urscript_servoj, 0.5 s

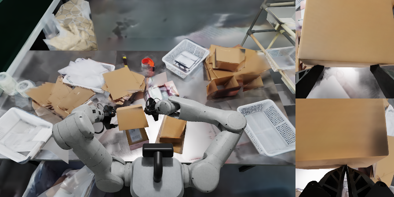R joints 15 -51 -13 -112 38 29 33, 424 71 286, 30 57 -76, 79 29 54, 4. L joints 106 71 -64 -120 -82 -33 -25, 375 249 273, 35 -45 -82, -94 -18 -30, 82. Camera -149 24 1281, 56 2 -83, 2 -100 -1
servoj([0.2689, -0.8849, -0.2341, -1.9554, 0.6614, 0.5088, 0.5779]) # right
rq_move(243) # right
servoj([1.8579, 1.2477, -1.1251, -2.0944, -1.4305, -0.5802, -0.4292]) # left
rq_move(0) # left

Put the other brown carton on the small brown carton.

servoj([0.2821, -0.8222, -0.2393, -1.9560, 0.6889, 0.4560, 0.6656]) # right
servoj([1.9145, 1.2619, -1.2611, -2.0217, -1.5805, -0.5156, -0.5927]) # left
